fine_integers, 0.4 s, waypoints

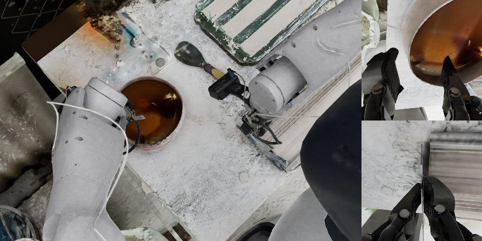R 307 -128 50, 0 14 -99, 0 -99 -14, 2. L 500 95 101, 6 -18 -98, 26 -95 19, 48. Camera 173 219 1194, 22 -20 -96, -67 -74 0
30738,-12753,5032,-30018,-55,-66,206,49968,9547,10074,29287,3987,602,4813

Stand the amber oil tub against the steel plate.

30597,-13015,4523,-30057,-25,-49,0,48807,9869,8509,29202,4043,490,4675
